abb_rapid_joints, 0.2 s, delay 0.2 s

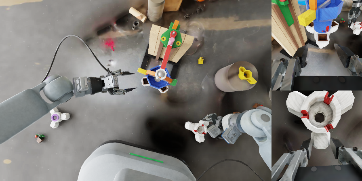R joints -50 32 -20 96 -35 27 -63, 254 -270 109, -17 21 -96, 58 81 8, 40. L joints 59 -19 14 -106 -39 -6 28, 365 130 291, 35 -80 -48, -92 -39 -2, 60. Camera 289 69 967, 5 7 -100, 23 -97 -5
T_ROB_R: MoveAbsJ [-50.0,31.9,-20.4,95.5,-34.8,26.9,-62.5], vmax, fine, tool0;
T_ROB_R: g_MoveTo 40.0;
T_ROB_L: MoveAbsJ [59.4,-19.3,13.5,-105.7,-38.6,-5.7,28.1], vmax, fine, tool0;
T_ROB_L: g_MoveTo 60.0;

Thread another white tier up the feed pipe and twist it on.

T_ROB_R: MoveAbsJ [-51.2,27.7,-16.9,99.7,-23.2,25.3,-62.6], vmax, fine, tool0;
T_ROB_R: g_MoveTo 0.0;
T_ROB_L: MoveAbsJ [61.5,-18.7,13.3,-105.6,-47.0,-4.7,28.9], vmax, fine, tool0;
T_ROB_L: g_MoveTo 56.1;
